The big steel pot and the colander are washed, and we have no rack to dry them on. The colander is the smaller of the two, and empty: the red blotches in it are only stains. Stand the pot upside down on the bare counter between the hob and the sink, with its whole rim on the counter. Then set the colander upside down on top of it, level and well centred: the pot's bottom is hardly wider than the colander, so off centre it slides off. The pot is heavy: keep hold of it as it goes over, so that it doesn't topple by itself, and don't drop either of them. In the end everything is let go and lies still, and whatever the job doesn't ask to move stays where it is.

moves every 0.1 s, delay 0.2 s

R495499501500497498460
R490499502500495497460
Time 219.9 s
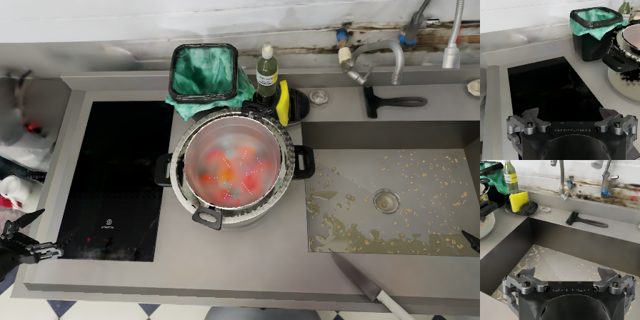C566 R616670287471559576594501535103e609634145 L388670295534558574591499458102e386639153

R481498503500490494460e510478505
R476497504500487492460e513472507
R467497505500482489467
R461497506500479487478
R451494508500475485491
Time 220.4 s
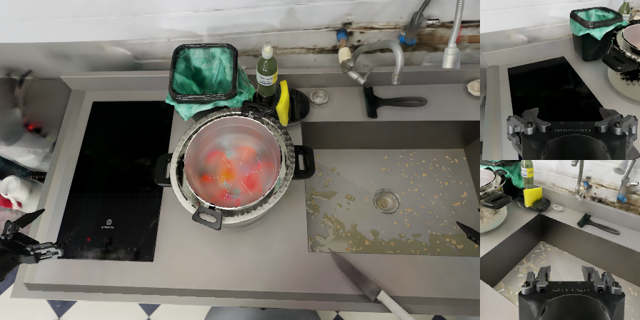C566 R609669289466562571587492549046e613627149 L388670295534558574591499458102e386639153

R444493509500472483500
R438491510501469481500
R436491510501468481500
R435491510500468481500
R435491510500468481500
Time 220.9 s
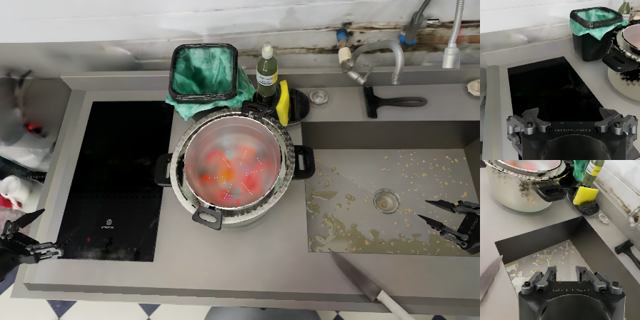C566 R583666294457574552550471582031e627622167 L388670295534558574591499458102e386639153

R433491510501468481500
R433491510501468481500
R432491511501467481500
R432490513501468481500
R435491513501470482500e461456609
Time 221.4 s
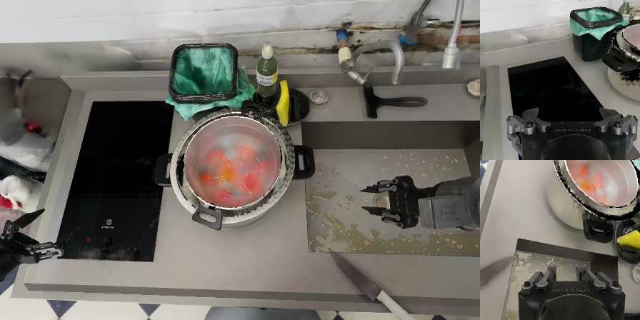C566 R551663299463589528488466593031e639617215 L388670295534558574591499458102e386639153

R438493512500471483500e449444591
R450494512501475484500
R456495511501479486500
R465497509500483489500
R471498508500486491500e458461523
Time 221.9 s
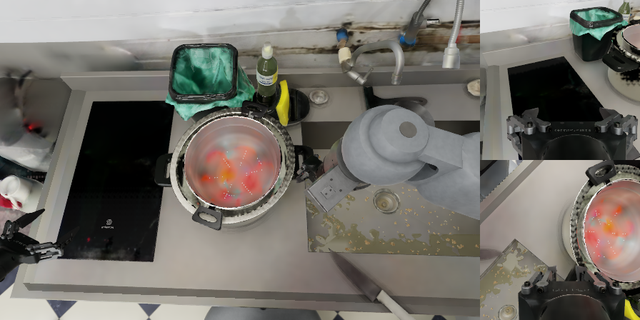C566 R520660304481597514436477573031e620599263 L388670295534558574591499458102e386639153

R480498507500491494500e470461509
R489497507501495495500
R495499504501498498500
Re496492499
Re499494497
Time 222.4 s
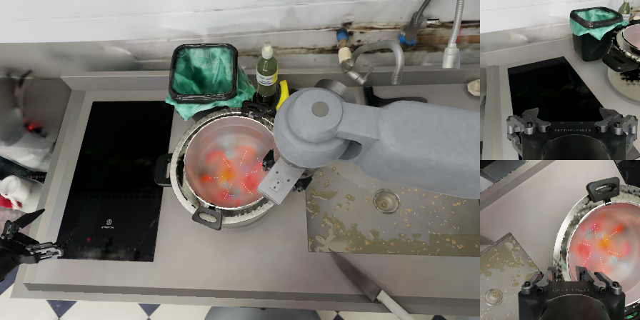C566 R509659307490599511421485560031e604586274 L388670295534558574591499458102e386639153

hold
hold
hold
R497508502500500500494
R494515504500500500494
R494521505e490489502
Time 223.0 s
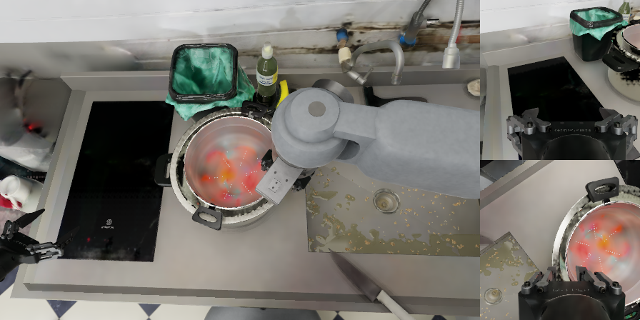C566 R508659307490599512421485559031e603584274 L388670295534558574591499458102e386639153

R495521505e489485500
R499518506
R499518504
R499518503e493495502
R499519502e492493501
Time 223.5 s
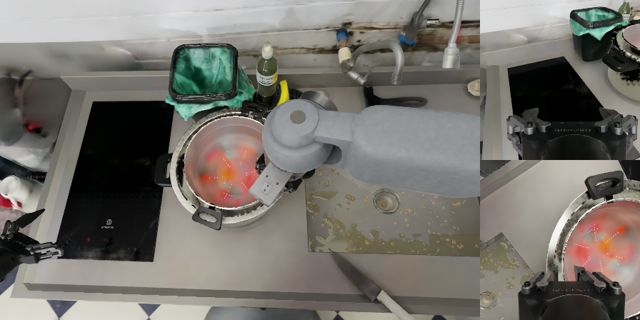C566 R506668309490599512421485559026e599581276 L388670295534558574591499458102e386639153

R501516502
R501516500
R501511499500500499475
R502506497499500499475
R501502498499500499484
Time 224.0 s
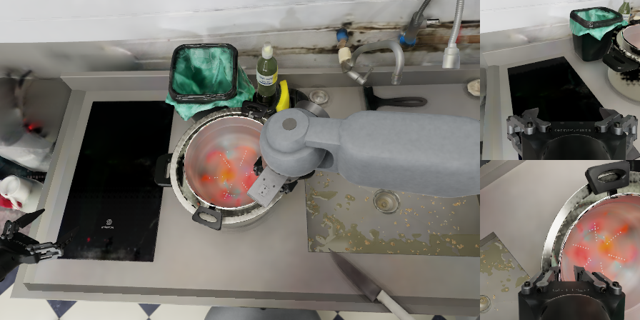C566 R504675311490599513421484559021e597581277 L388670295534558574591499458102e386639153

hold
hold
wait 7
R501492500
R501484500
R500468500
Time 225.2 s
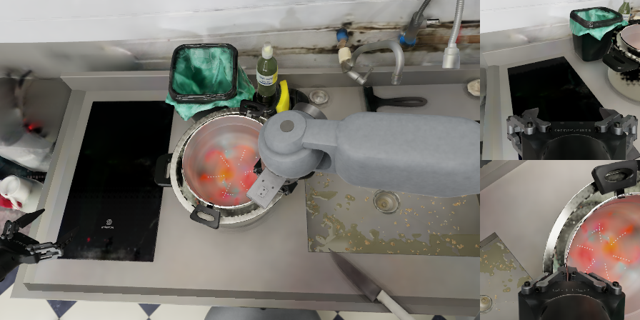C566 R505676311491599512421485559003e596580277 L388670295534558574591499458102e386639153

R497455504e500474483
R495445508504500502498e499468478
R497443509504500502498
R496443506503500502498
R495442506503500502498e495470476
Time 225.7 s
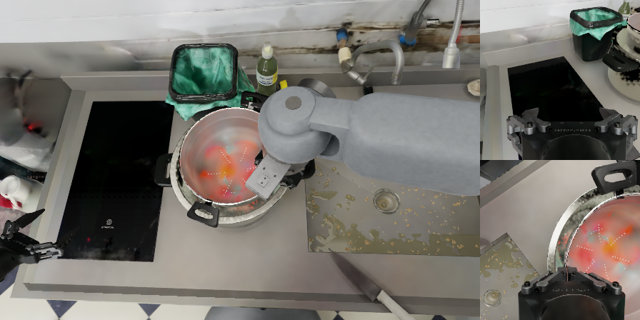C566 R506661309492599509421488560003e596572271 L388670295534558574591499458102e386639153

R499443506503500502498e495467471
R504444506504501501498
R517459501503503501498
R526473496503503502498e519487466
R525486495502502502498e517487466
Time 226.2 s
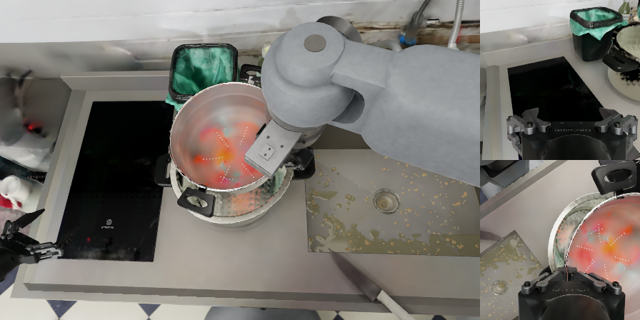C566 R508637308492599510421488560003e595560261 L388670295534558574591499458102e386639153

R519492498503502501498
R509495501
R501495502e501496493
R498495503e498495495
R497494502
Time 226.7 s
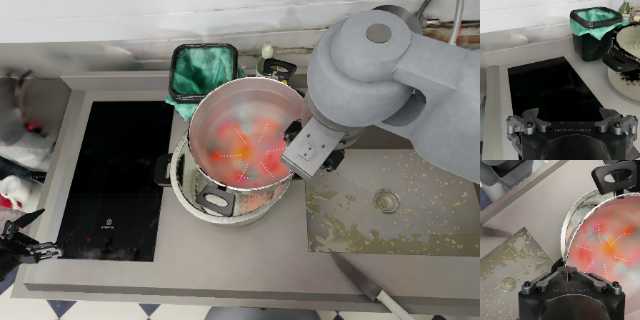C566 R517633306492599510423487563003e601557251 L388670295534558574591499458102e386639153

R497495502
R497495502
R498496502
R499497502
R499498501
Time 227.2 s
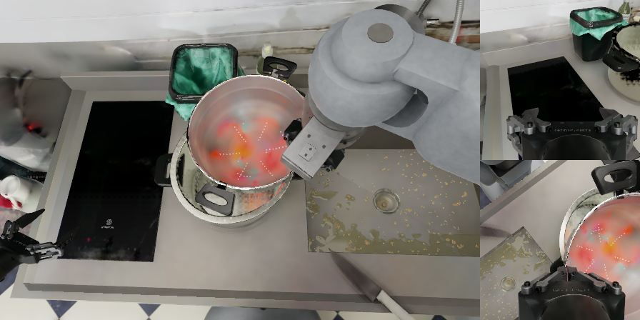C566 R517632306491599512423486563003e601556249 L388670295534558574591499458102e386639153

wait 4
R509500498
R519500495500502500498
R535501490499504500498e520500470
R545501486499505500498e526502460
R557501484500506500498
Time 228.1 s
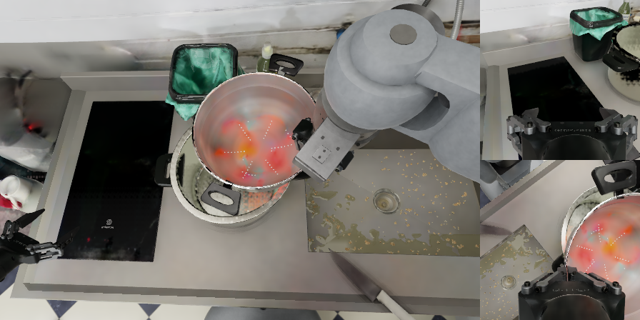C566 R522631305491599513424485563003e605558245 L388670295534558574591499458102e386639153

R563502481500506501498
R564502480499506501498e539527451
R563501480499506501498e529523446
R564504481500507501498
R565507482500507502498
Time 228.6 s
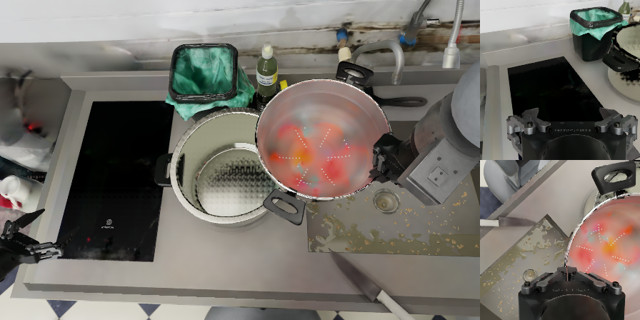C566 R551631297491599513431484571003e621566223 L388670295534558574591499458102e386639153

R561519485500507501498e510518448
R559529489500508501498e511525459
R545545494499506501498
R534555499498505501498
R517563504498503502498
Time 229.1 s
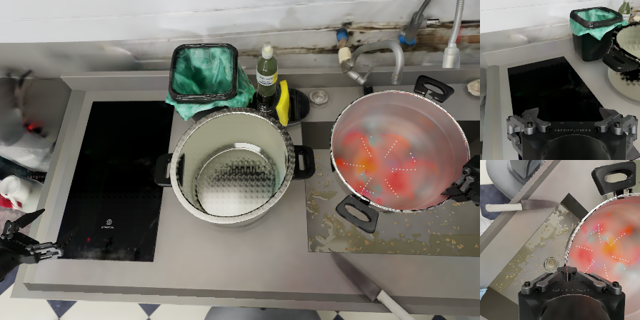C566 R582640291492598516440482578003e629576200 L388670295534558574591499458102e386639153

R508566508499502502498e504506507
R500568509e499492514
R502568506496501499498
R500569507496502500498
R498569509
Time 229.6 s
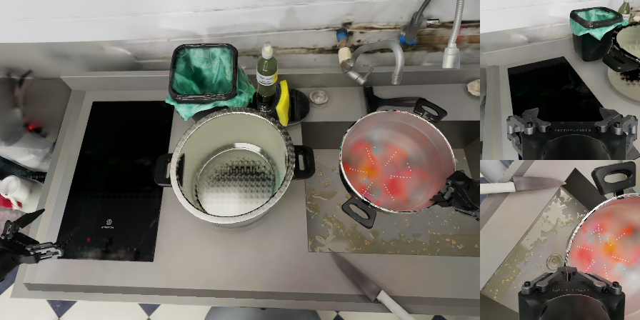C566 R590670297491598517444481580003e633585202 L388670295534558574591499458102e386639153

R499567507
R499565504498501500498
R499562500e502514530
R500560497e501514531
R499559496
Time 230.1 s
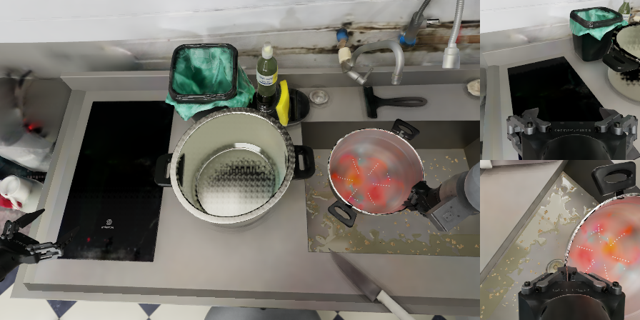C566 R590702303491598516445481582003e635590218 L388670295534558574591499458102e386639153

R500558495
R500548495
R501538495
R500526497
R500519497
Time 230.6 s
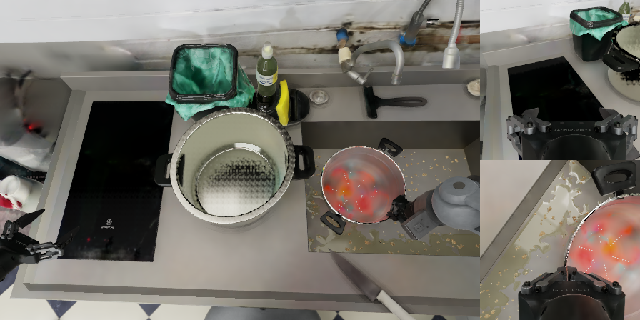C566 R590728303491598516446482582003e635595233 L388670295534558574591499458102e386639153

R500515498
R500514498
R500509499
R499504498
R500502496e501503498
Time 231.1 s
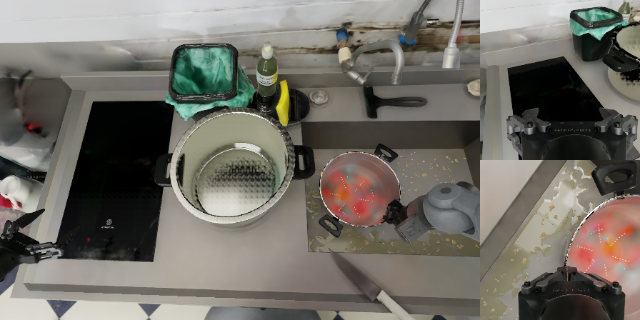C566 R590737303491598516446482582003e633598239 L388670295534558574591499458102e386639153

R500502496e502503498
R500502495
R500502495
R500502496
R500502496
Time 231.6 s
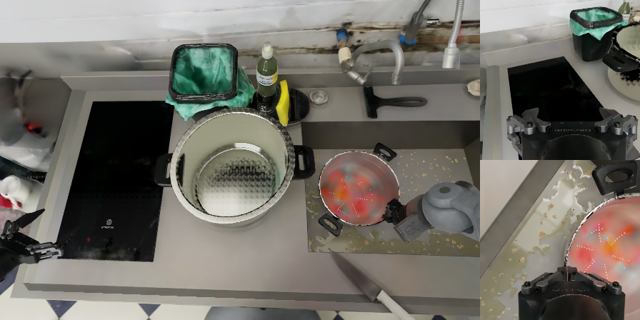C566 R590737303491598516446482582003e634599239 L388670295534558574591499458102e386639153

R500502496
R500502497
R500501497
R500501498
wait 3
R500500500500500500533
R500500500500500500533
R499499502501500501527
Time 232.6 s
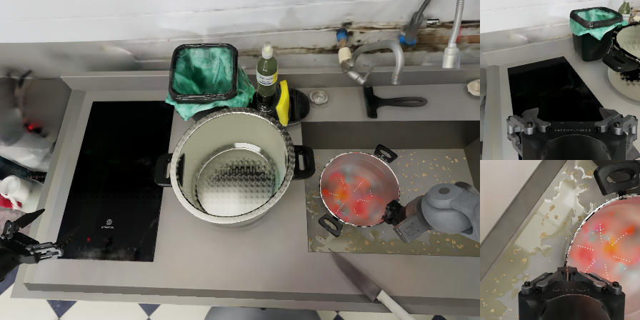C566 R590737302491599515446483582005e634599239 L388670295534558574591499458102e386639153

R499498503501500501510
R500498503
R500498503
R500499502
hold
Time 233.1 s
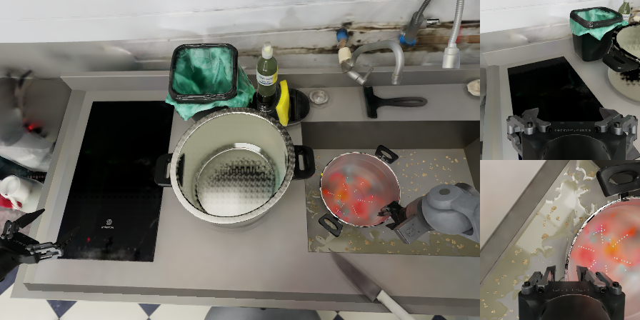C566 R590737302491598515445483582034e634599239 L388670295534558574591499458102e386639153

R501491500 L503501501502501502460
R502483498 L506501502504502504460
R502469495 L511503504507504507467e507489491
R502460493 L515503506510505510487e509489489
R489456501508499506526 L521507505512507513500
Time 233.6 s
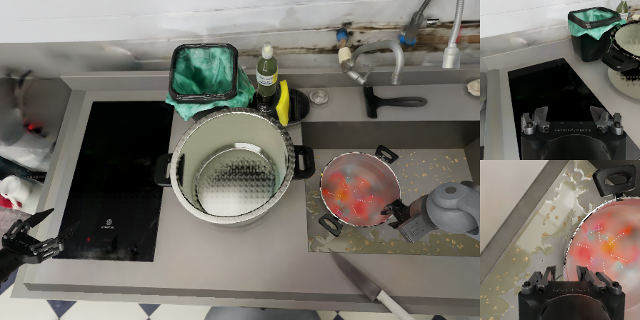C566 R591732301491599515446483582034e635600233 L390670296533556576590505456068e387639152

R479459506513498511526 L526506507515508516500
R480477502509499509519 L519503505510505509500
R457476515514495513506e500589452 L523502506512507511500
R480484507511498509500e489604446 L513502505510505510500
R478478505514499513500e475632428 L524504506513507511500
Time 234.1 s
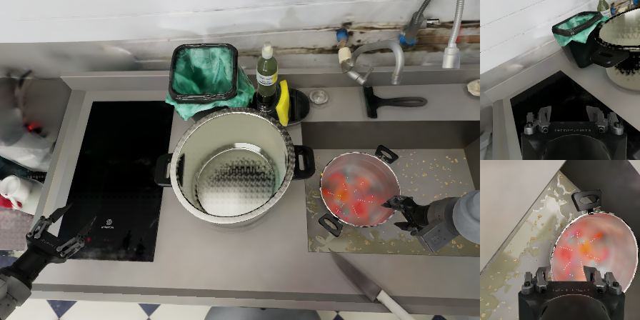C566 R585715302480594528447466577059e640611208 L398672299530546583580535451061e393640147

R467468512522498519500e459654413 L529504510520510519500
R450455516531496526500e444674402 L540506511522513522500
R438447518536495532500e430694396 L541505512523512522500
R429441518539494536500e417711396 L540505512524512522500
R424439517540494537500e406724401 L539505512522512521500
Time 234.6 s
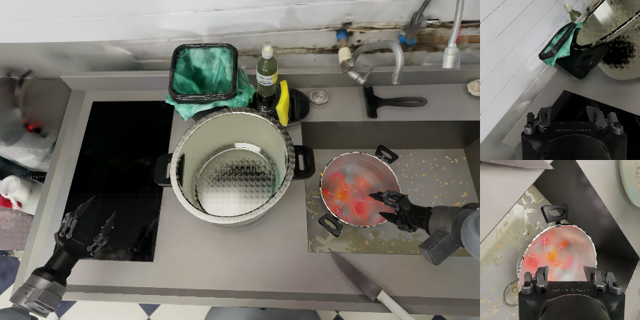C566 R574706307463580546451441564060e639611199 L411675303533528590553573458061e400648146

R421438515540493538500e397732409 L534506512521511520500
R424441513537493535500e391733417 L530504511519510517500
R428445511535492532500e385732423 L525505510516508514500e499520515
R437453508530493527500e384725426 L519504509513506512500e487507512
R447461505526493523500e381719422 L518505507510506510500
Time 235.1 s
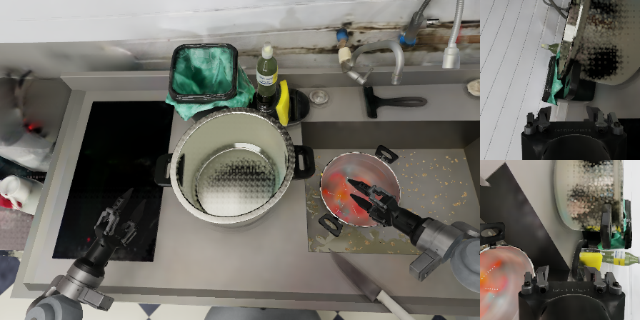C566 R554690314439539569476408531060e639618193 L429678309544508589514598485061e408666151

R464482498516494514500e381718403 L512503505507504506500
R478492499509497509500e381720381 L508501504505503504500e479491506
R487495499506499506500e381717370 L503501501502501502500e479486503
R492497499504500505500e381713365 L502504499
R497499500502501503500e381707363 L501502499
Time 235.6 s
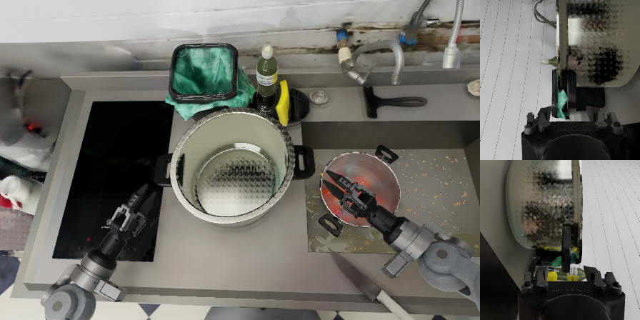C566 R539678316428505570496400503060e641622208 L435679312550501586499600500061e403667156

Re381701364
R502502499e381695366
R505502499e382689370
R509502500e384679375
R519503502500505499500e387660384
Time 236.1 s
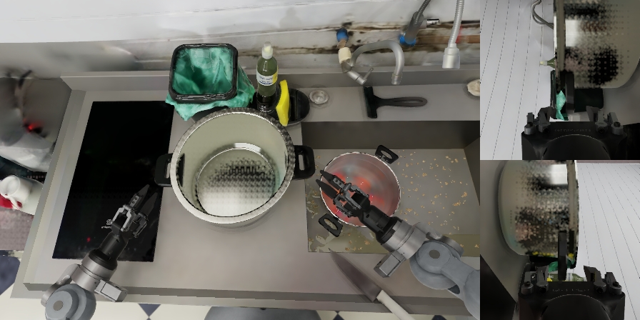C566 R534677316426500568500400501060e637634203 L435680311550501586499600499061e401666156

R535506505500509498500e397624401
R545511507499512496500e423572431
R532508505499509499500e465523470
R507501501
hold
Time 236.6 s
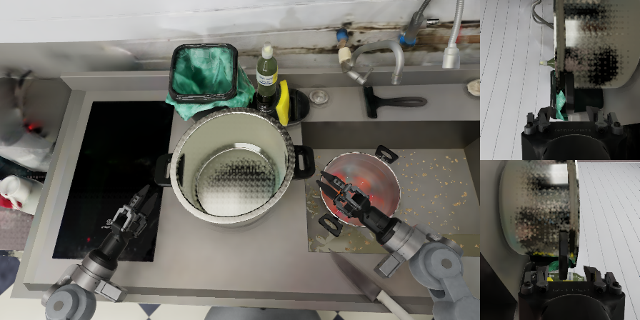C566 R537677316428500569500400501060e612674177 L435680311550501586499600499061e401666156

hold
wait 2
R494501505 L504500507
R489501510 L508501514
R483500517e507505524 L513500521e479506521
R479501521e507508529 L515501525e477507526
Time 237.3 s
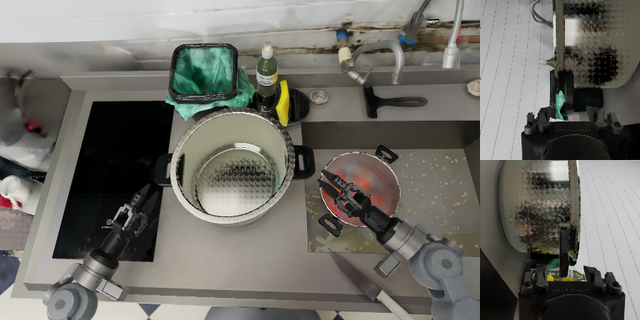C566 R536678317428500570500400501060e610676177 L436680313550501587499600499061e400667158

R478501520 L516502525
R479500520 L514501525
R484498517 L511500520
R488498514 L509500515
R494499508500500499460 L504502508500500500460
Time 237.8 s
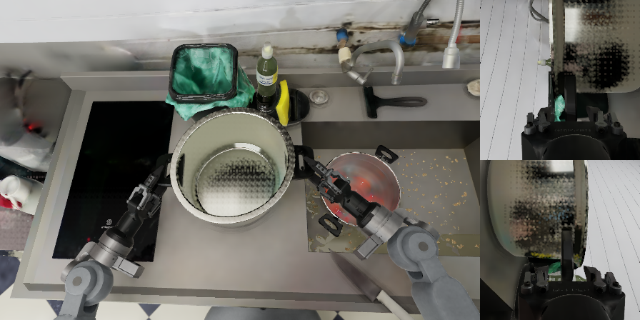C566 R527678326428500570500400501060e610681188 L443680325550501586499600499061e394672168

R498500503500500499460 L501501503500500500460
R500499501500500500460 L499501501500500500460
R500499501500500500468 L499500501500500501469
R500499501500500500480 L499499501500500500480
R500498501500500500483 L499498501500500500482
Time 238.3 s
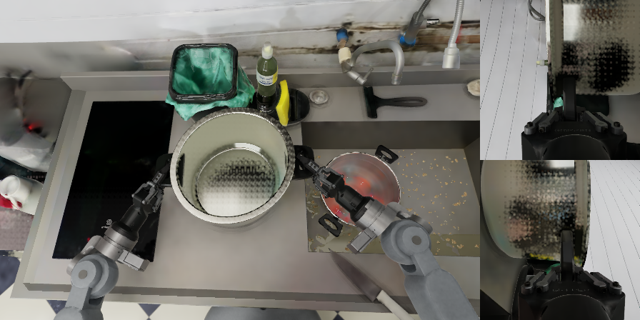C566 R524678329428501570500400501020e609684192 L445681327550501586499600499019e393675172

R500498500500500500483 L499498501501500500482
R501498500500500500483 L500498501501500500482
L500498501
L499498501
hold
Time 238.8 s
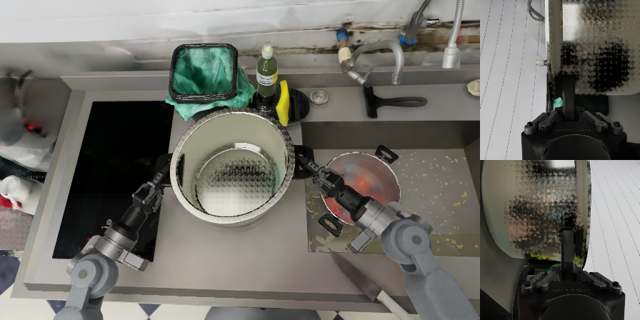C566 R524678329428501570499400501019e609683192 L445681327550501586499600499018e393675172

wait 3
R500492499 L499492499
R500486498 L500486497
R500479495499501501490 L500478495498500501490
R500475492496501501490 L500474493495501501490
R501478490492501500490 L500478491492501500490
R501483490489501499490 L501484491489501500490
R501486488486502499490 L500487490485501501490
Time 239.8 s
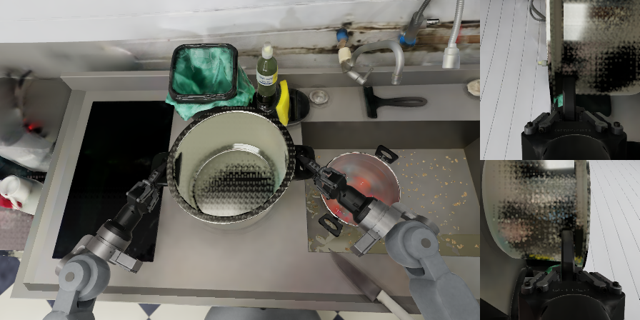C566 R524672326429506570500400508018e612681192 L444674325551507586499600492018e390671171

R501485487484502500490 L500484489484502501490
R501484488483502500490 L500484490483502501490
R501485489483501499490 L500487491482501501490
R500487492483501499490 L499489494482501501490
R500490495482501499490 L499492496481502501490
